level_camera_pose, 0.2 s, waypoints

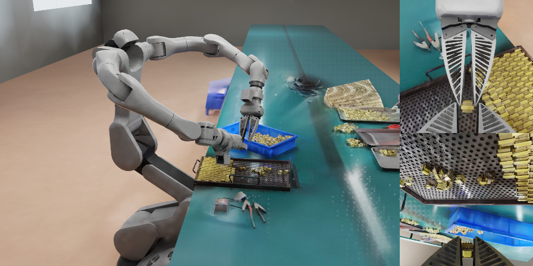R 188 683 1681, 50 45 74, -86 16 49, 14. L 203 652 1716, -22 77 -60, -86 14 49, 23. Camera 815, 0 34 94, 100 0 0
R547671670550545574414516549014 L551663679478577440414514549023

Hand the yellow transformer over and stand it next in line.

R547671670550545574414515549008 L550664678480579442415515550024
